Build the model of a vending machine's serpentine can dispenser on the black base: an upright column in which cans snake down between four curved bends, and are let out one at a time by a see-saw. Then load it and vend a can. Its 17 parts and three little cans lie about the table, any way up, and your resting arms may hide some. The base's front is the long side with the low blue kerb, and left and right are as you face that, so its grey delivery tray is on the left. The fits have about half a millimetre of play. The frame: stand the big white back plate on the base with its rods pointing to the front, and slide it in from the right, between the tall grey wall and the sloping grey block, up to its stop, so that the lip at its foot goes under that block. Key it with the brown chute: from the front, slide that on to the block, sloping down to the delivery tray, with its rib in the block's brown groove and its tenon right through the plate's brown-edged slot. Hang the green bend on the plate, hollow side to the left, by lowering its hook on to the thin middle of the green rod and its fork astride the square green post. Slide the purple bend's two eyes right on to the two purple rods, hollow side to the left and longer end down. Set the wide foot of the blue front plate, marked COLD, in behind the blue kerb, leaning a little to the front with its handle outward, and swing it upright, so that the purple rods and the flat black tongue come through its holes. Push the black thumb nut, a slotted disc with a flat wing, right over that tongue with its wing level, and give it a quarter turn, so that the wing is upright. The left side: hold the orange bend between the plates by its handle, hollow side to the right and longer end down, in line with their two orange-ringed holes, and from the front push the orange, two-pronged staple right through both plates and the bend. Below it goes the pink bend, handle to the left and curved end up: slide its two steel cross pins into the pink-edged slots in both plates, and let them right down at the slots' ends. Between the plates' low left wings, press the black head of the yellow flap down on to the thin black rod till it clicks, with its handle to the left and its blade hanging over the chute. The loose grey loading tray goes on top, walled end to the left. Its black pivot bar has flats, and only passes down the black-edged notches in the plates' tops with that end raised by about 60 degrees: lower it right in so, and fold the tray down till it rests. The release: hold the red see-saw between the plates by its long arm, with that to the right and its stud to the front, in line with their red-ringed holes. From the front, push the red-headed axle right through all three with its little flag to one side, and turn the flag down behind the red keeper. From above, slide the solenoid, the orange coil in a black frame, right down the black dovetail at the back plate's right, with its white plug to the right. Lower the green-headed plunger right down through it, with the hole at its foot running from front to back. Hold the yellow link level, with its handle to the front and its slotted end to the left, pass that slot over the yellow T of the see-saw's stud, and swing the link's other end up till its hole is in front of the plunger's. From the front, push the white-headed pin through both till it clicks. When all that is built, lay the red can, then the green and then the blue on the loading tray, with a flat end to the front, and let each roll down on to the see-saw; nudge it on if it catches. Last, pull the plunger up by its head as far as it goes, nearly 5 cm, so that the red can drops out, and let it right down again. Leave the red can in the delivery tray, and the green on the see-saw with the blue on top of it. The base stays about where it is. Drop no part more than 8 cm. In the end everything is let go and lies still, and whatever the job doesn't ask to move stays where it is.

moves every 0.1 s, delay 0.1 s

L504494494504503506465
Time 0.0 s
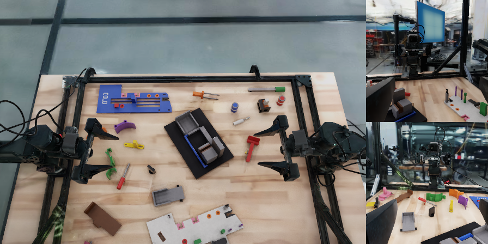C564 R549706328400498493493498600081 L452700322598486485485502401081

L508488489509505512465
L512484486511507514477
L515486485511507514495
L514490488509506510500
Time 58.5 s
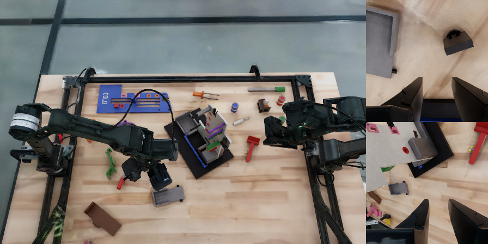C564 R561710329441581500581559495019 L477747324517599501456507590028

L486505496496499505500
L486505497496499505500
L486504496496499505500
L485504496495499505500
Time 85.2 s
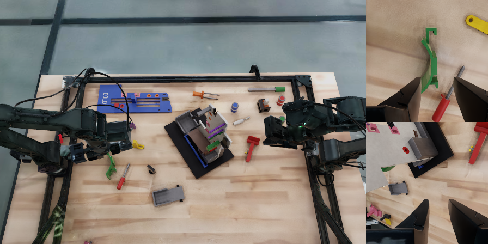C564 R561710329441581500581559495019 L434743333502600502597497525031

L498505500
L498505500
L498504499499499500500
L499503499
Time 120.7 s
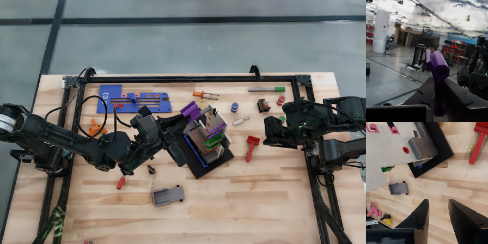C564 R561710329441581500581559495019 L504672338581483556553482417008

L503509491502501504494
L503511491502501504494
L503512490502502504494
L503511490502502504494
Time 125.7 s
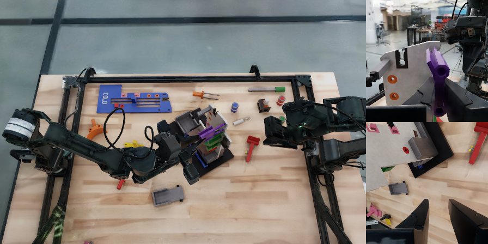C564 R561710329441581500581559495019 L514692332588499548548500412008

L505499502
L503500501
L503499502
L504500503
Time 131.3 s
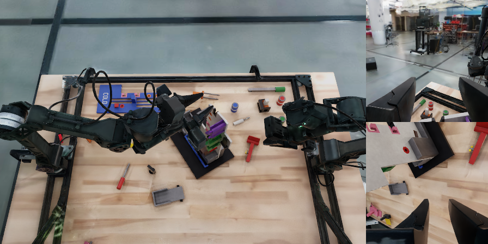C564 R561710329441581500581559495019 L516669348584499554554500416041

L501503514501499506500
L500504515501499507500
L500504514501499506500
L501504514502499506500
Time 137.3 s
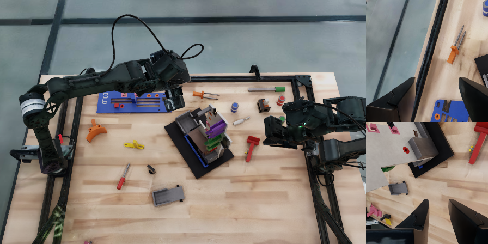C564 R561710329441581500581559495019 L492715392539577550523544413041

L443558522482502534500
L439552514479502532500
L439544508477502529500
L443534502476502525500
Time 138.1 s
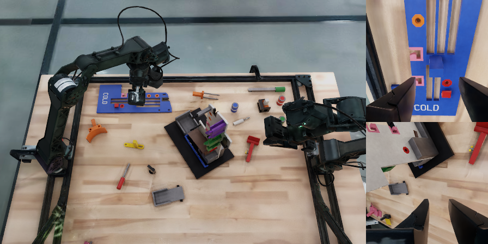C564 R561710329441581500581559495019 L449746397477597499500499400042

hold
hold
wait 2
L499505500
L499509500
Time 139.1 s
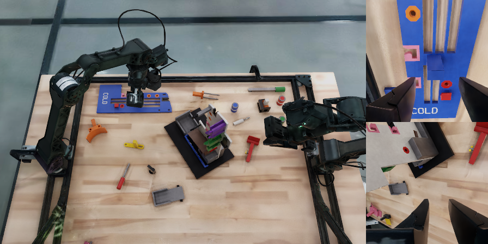C564 R561710329441581500581559495019 L448751397475597496500496400042

L498507500
L498507500500501500500
L499506500
L499506499
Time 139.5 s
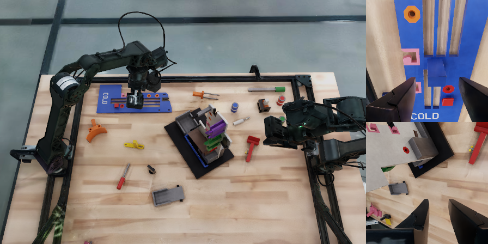C564 R561710329441581500581559495019 L447753397476597496499496400042

L499506500
L499506500
L499505500
L499504500
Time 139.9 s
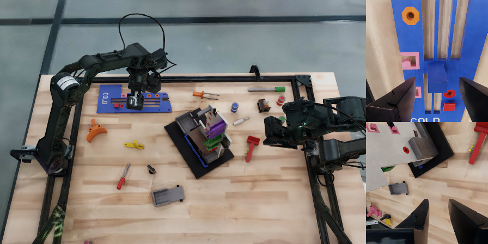C564 R561710329441581500581559495019 L447755397476597497499496400042

L499504500
L499505500
L498506500
L499506500
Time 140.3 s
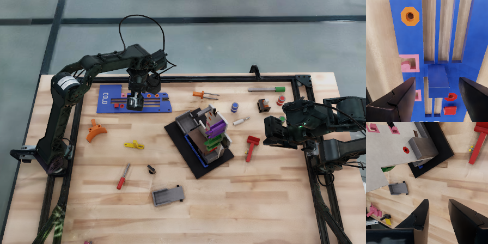C564 R561710329441581500581559495019 L447757397476597497499496400042

L499506500
L499504499
L499501500501500500460
L500500499501500500460
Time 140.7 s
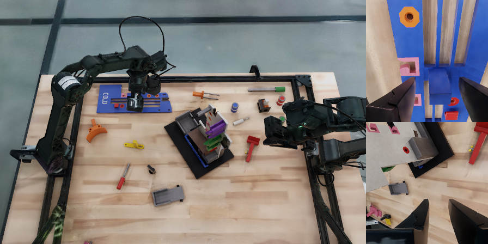C564 R561710329441581500581559495019 L447759397476597497499496400035

L499500500500500500472
L499500500500500500483
L500500500500500500483
L500500500500500500483
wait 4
L500492500
L500483500
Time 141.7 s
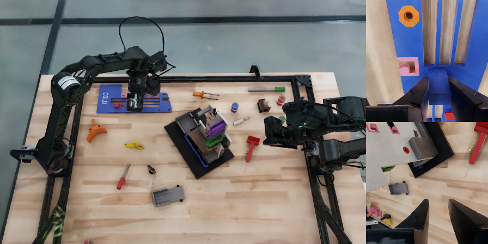C564 R561710329441581500581559495019 L447759397476597497499497400018

L506474501502501498490
L512469501505502496490
L525468502509504491490
L534469504513506488490
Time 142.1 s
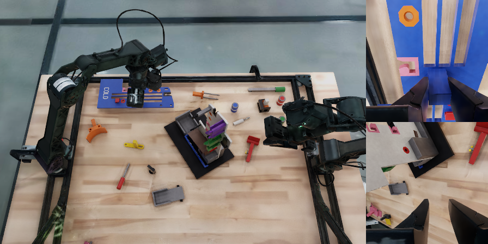C564 R561710329441581500581559495019 L450749398480598502497501400018

L538468503515507488490
L538465503515507489490
L536459502515508491490
L532454501516509492490
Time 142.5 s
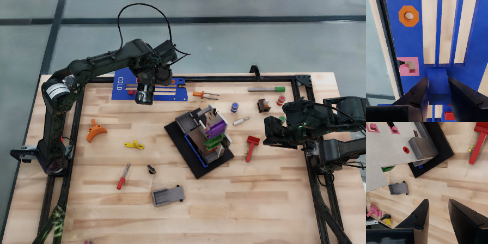C564 R561710329441581500581559495019 L465736400496597522489522403018

L526449499516509494490
L523447497516509495490
L520446496516507494490
L518445495515507493490
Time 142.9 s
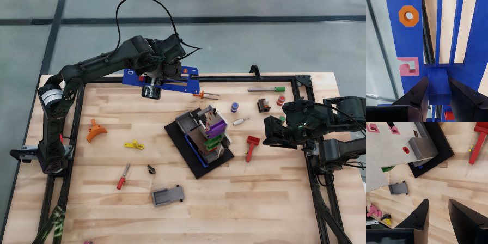C564 R561710329441581500581559495019 L477716400508590543480544412018

L517446493515505491490
L517448491514503488490
L516455490512501485490
L516459491510499483490
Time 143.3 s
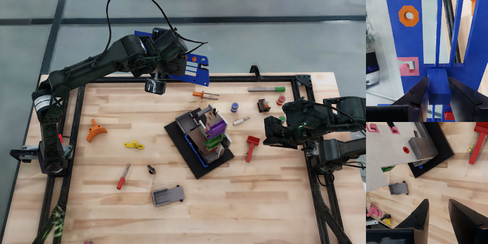C564 R561710329441581500581559495019 L485695398523577559481563425018

L513466492507497482490
L511470493506497481490
L509475494503496480490
L507478496502495480490
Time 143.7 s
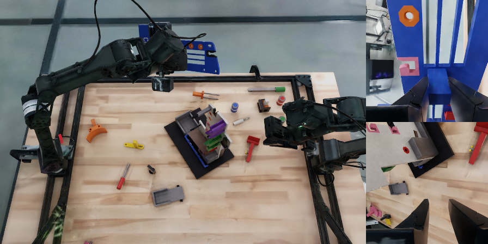C564 R561710329441581500581559495019 L491681395538563568501573431018

L505482496501495481490
L503483497500495481490
L504484496500496480490
L504487495500496480490
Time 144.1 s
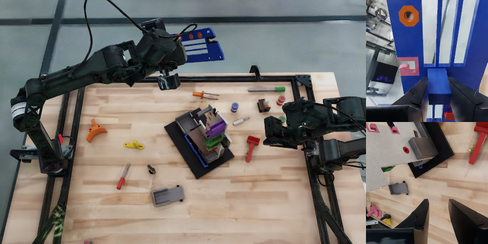C564 R561710329441581500581559495019 L493674394548550572526570433018

L506491492500497481490
L508495490500497482490
L506497492501499488490
L505500491501500491490
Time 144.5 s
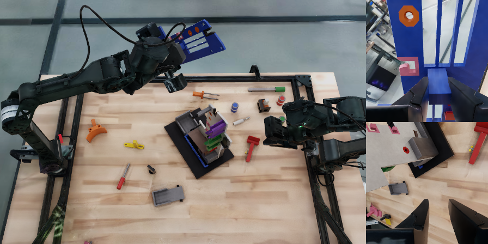C564 R561710329441581500581559495019 L496670391556537574545561435018

L505501489501500491490
L507503487501500490490
L506502488501500490490
L505502487501500490490
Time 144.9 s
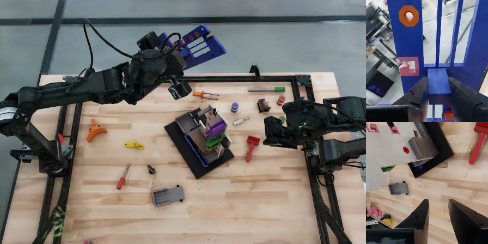C564 R561710329441581500581559495019 L499671387560528575553557436018

L503502486500500490490
L502503486500500491490
L503504486500501491490
L502504489500501493490
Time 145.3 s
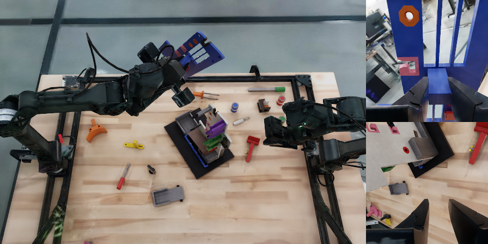C564 R561710329441581500581559495019 L501672381563519575559550437018

L500503489500501493490
L498503488500500492490
L498504487500500491490
L498504485499501491490
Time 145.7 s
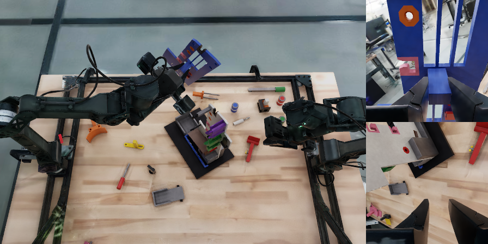C564 R561710329441581500581559495019 L501673377566512575564544437018

L499503488499501493490
L497503489499501493490
L495503489499501492490
L494505488499501491490
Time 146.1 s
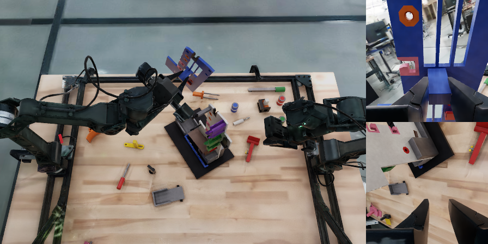C564 R561710329441581500581559495019 L500675372567506574567536435018

L494505487499500491490
L495505489499500493490
L494504490498501493490
L492505490498501492490
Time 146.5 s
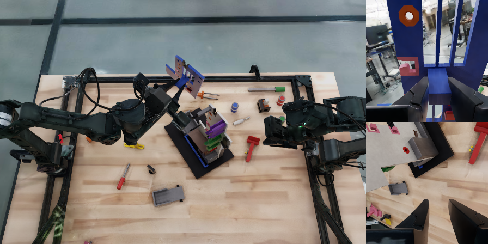C564 R561710329441581500581559495019 L498676367568499573571527435018

L491505490498501492490
L492505489498501492490
L491504489498501492490
L494503493499501495490
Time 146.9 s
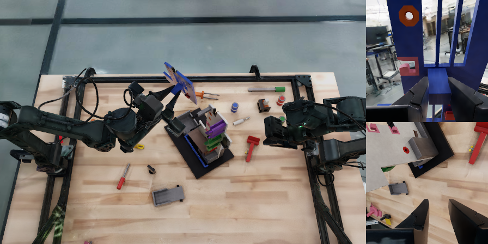C564 R561710329441581500581559495019 L495678362569494572572518433018

L494505494499501497490
L493506493498501496490
L491508491498501495490
L491508491497501494490
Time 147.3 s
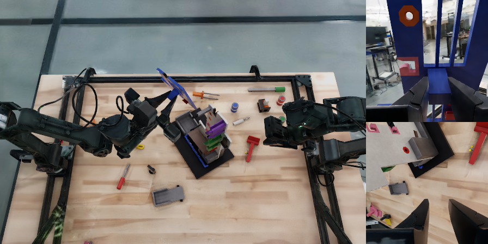C564 R561710329441581500581559495019 L492680359569491571572512432018

L491507491497501494490
L491507491498501495490
L492507493498501496490
L494508493498501497490
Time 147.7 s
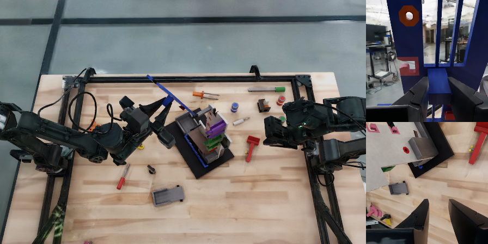C564 R561710329441581500581559495019 L489683356569488571572504431018

L495510492498502498490
L495511492498502497490
L495512491497502498490
L495512492497501498490
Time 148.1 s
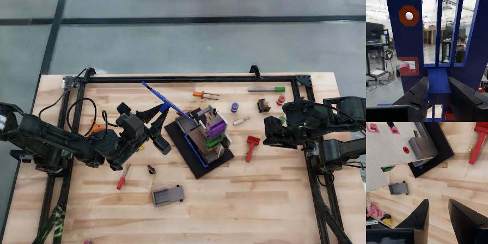C564 R561710329441581500581559495019 L487687353570487570570500429018

L495512492497501498490
L495512492498502498490
L496510493498502499490
L500511493498502499490
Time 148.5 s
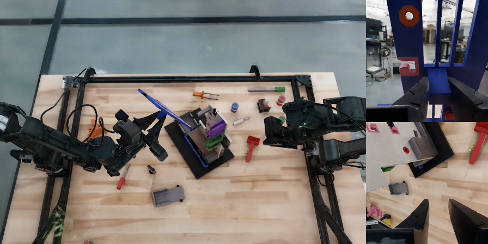C564 R561710329441581500581559495019 L485691349571488569569496428018

L503512492498503500490
L503512491497503500490
L503512491497503500490
L503512491497503500490
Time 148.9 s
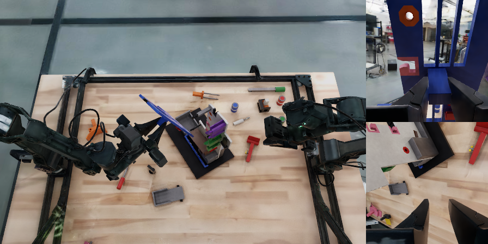C564 R561710329441581500581559495019 L485696346574490567566492426018

L503513491498503500490
L503512492497503500490
L503510493498503500490
L505509493498503500490
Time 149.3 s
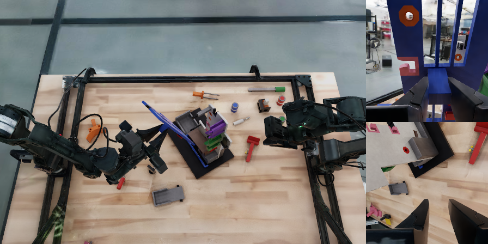C564 R561710329441581500581559495019 L487701343576492564564490424018

L507509493498503501490
L509510492498504501490
L509510493498504501490
L509510492498504502490
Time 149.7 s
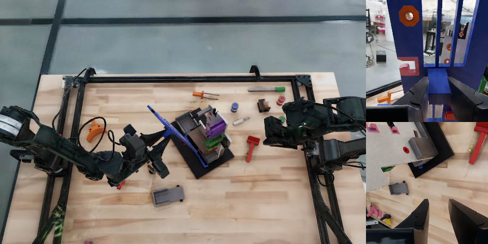C564 R561710329441581500581559495019 L489705340579495561560488421018

L509510492498504502490
L509510492498504501490
L507507494499503501490
L508507495500503502490
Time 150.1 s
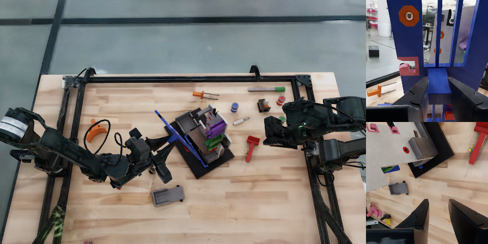C564 R561710329441581500581559495019 L493709337582498557556488418018

L509508497501503503490
L510508497501503504490
L509507499501503504490
L508507498501503503490
